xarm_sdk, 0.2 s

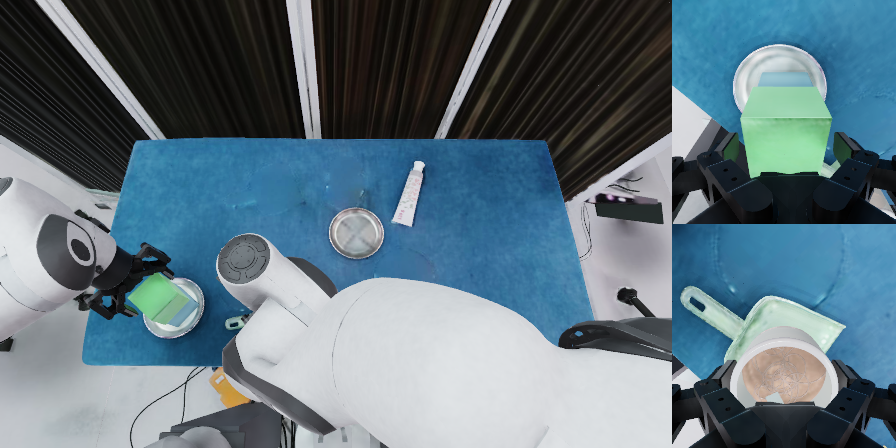R 305 101 78, 0 0 -100, 75 -66 0, 83. L 318 346 128, -17 -22 -96, 78 -63 0, 85. Camera 166 -11 845, 39 -1 -92, 0 -100 1
right.set_servo_cartesian([305.1, 101.1, 78.3, 179.9, -0.1, 49.0])
right.set_gripper_position(827)
left.set_servo_cartesian([317.5, 345.8, 128.1, 179.8, 16.1, 51.1])
left.set_gripper_position(849)

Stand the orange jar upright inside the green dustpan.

right.set_servo_cartesian([305.3, 101.0, 78.3, 179.9, -0.2, 49.1])
right.set_gripper_position(428)
left.set_servo_cartesian([336.7, 336.4, 171.1, 175.5, 14.9, 45.1])
left.set_gripper_position(850)
